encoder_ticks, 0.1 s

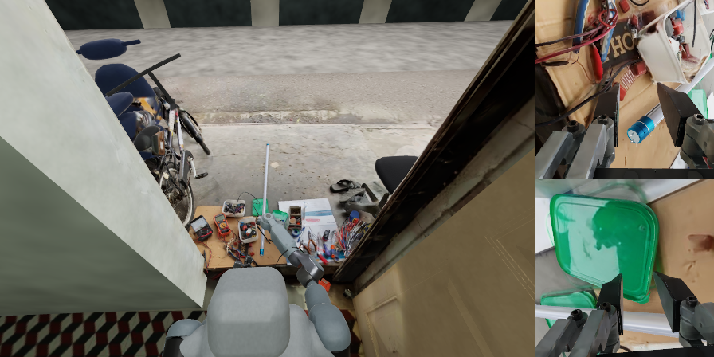R joints -13 88 -16 46 129 45 53, 712 -88 79, 46 -13 -88, -85 23 -48, 28. L joints 60 -70 17 -106 -76 -39 -62, 473 94 110, 77 15 -62, 63 -31 71, 32. Camera -76 -37 1345, 70 -1 -71, -3 -100 -1
1902,3050,1864,2566,3521,2558,2655,28,2727,1247,2239,837,1185,1603,1344,32

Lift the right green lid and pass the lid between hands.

1900,3051,1871,2570,3517,2556,2660,28,2727,1247,2239,837,1185,1603,1344,31
